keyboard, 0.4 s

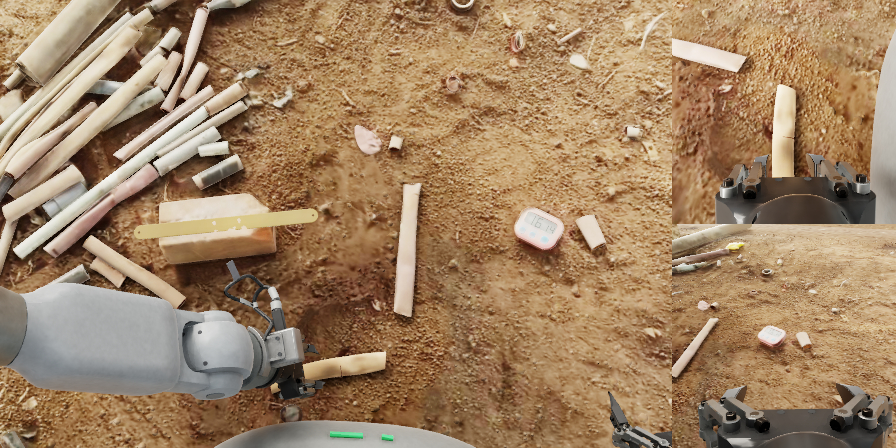R 404 1024 121, -10 61 79, 99 -1 13, 97. L -27 1189 172, 40 91 8, 20 0 -98, 41. Camera 1239, 0 95 32, 100 0 0

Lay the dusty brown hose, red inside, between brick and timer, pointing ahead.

L> f10 w2
